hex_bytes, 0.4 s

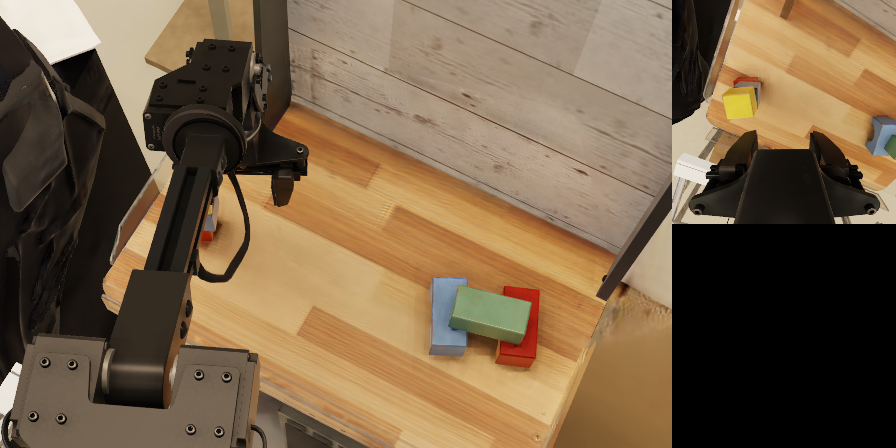R -71 737 350, 1 100 -4, 100 -1 -2, 49. Camera 870, 0 92 40, 100 0 0

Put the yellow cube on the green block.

8986F38377F083F78B24E
